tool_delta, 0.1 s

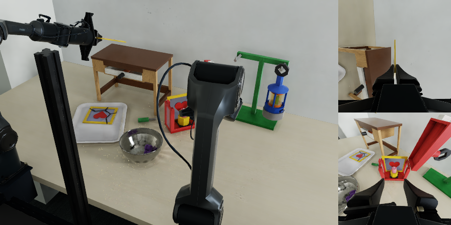R 90 571 902, -30 53 79, 94 1 35, 49. L -261 427 1161, 33 38 87, 15 -93 34, 4. Camera 706, 0 54 84, 100 0 0

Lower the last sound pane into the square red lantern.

R500500500500500500501 L497492492496524490496
